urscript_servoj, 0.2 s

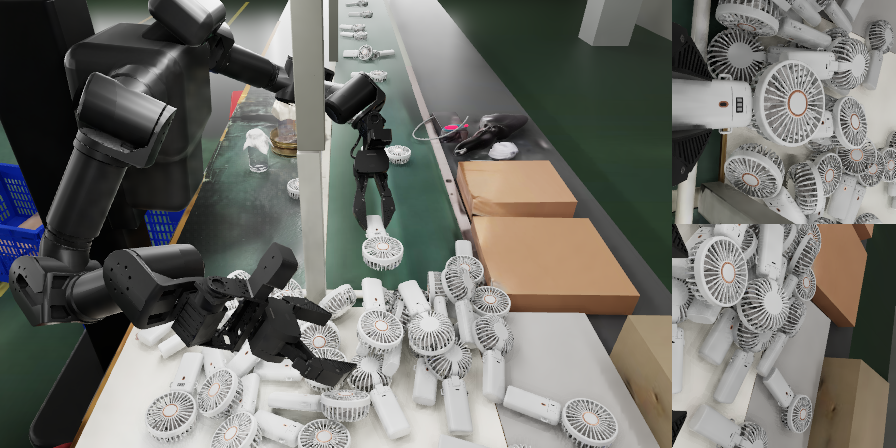R joints 26 -21 -50 -133 -10 53 61, 376 -454 182, 76 30 -58, 36 -93 -1, 108. L joints -57 37 -63 -105 36 49 -39, 443 -60 152, 6 -70 -71, -100 -9 0, 38. Camera 369 -1012 804, -1 83 -56, 100 1 0
servoj([0.4603, -0.3612, -0.8671, -2.3236, -0.1664, 0.9173, 1.0708]) # right
rq_move(0) # right
servoj([-1.0024, 0.6372, -1.1064, -1.8354, 0.6325, 0.8591, -0.6783]) # left
rq_move(165) # left

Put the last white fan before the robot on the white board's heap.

servoj([-1.0062, 0.5287, -1.0914, -1.7825, 0.6258, 0.9110, -0.6433]) # left
rq_move(255) # left
